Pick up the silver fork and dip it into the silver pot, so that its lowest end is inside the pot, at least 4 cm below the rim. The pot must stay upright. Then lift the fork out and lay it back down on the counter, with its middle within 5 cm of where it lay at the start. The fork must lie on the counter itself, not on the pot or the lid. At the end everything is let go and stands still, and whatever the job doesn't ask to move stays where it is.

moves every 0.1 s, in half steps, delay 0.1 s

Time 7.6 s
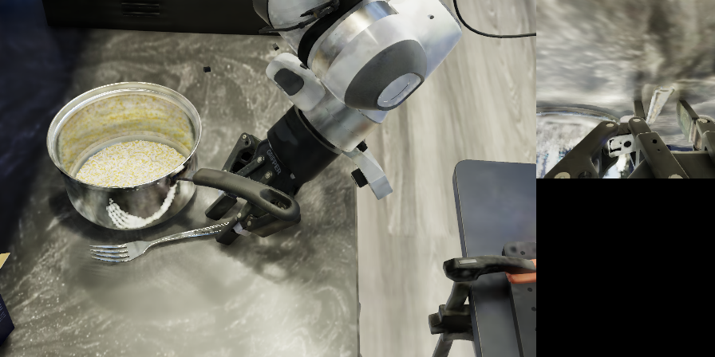C547 R482678402433570476534501406036e542529362

hold
R502504499
R502510499
R502510499498500501464
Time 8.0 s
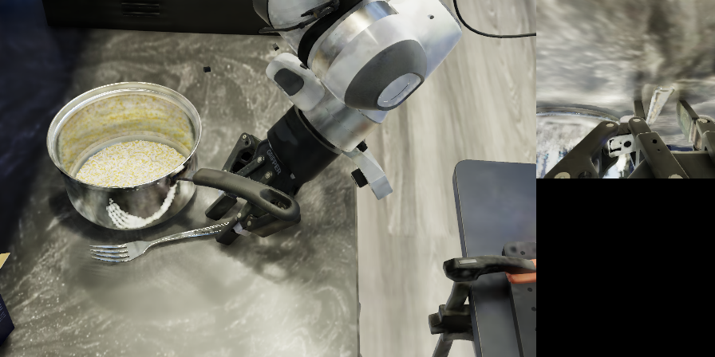C547 R482678402433570476534500406036e542529362

R502510499498500501464
R503510501500500500467
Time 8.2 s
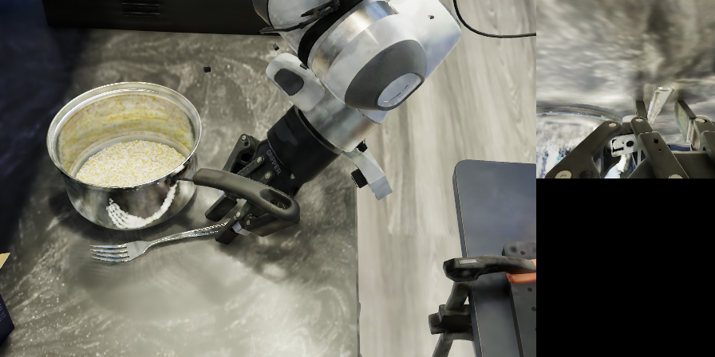C547 R482678401432570476534500406032e542529362

R504510502502500499477
R504510502502500499486
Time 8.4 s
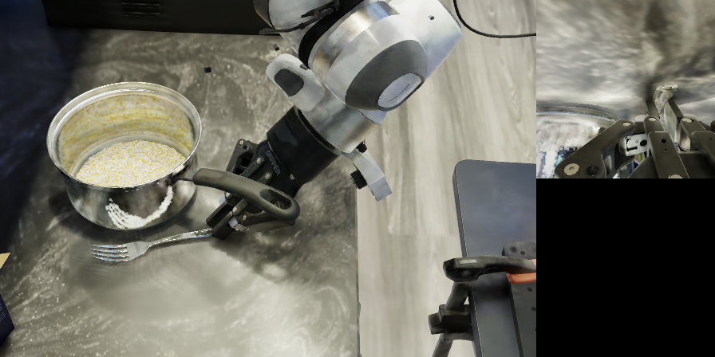C547 R482678401432569475535500406014e542529362

R504510502502500499486
R504510502502500499486
R504510502
R505510501
R505510501
R505510501
R514496504
R524480505502498499490
R542462509501496497490e532468496
R560446508502494499490e549452497
